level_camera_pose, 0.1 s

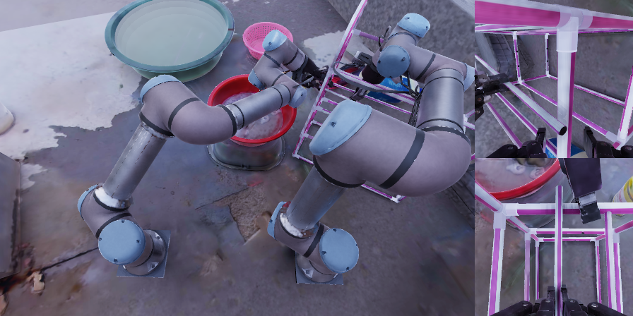R 454 731 656, -13 99 1, 50 6 86, 8. L 371 758 748, 79 61 -7, -57 76 31, 46. Camera 1128, 2 88 48, 100 -2 0
R614683414487599501550506586008 L593689437579561493443576531046

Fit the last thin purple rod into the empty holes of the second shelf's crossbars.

R614683414487599501550506586000 L593689437579561493443576531006
